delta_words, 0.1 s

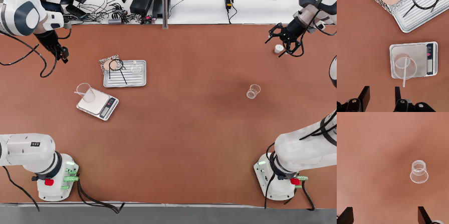R 511 821 732, -42 90 -13, 63 19 -76, 89. L -487 779 643, 0 100 -4, 88 -2 -48, 40. Camera 1105, 0 90 43, 100 0 0

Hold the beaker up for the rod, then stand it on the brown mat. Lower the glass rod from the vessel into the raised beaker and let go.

R right 11 down 34 near 27 tipnear 5 cw 11 tipleft 6 L right 11 down 35 near 35 tipaway 2 cw 8 close 1
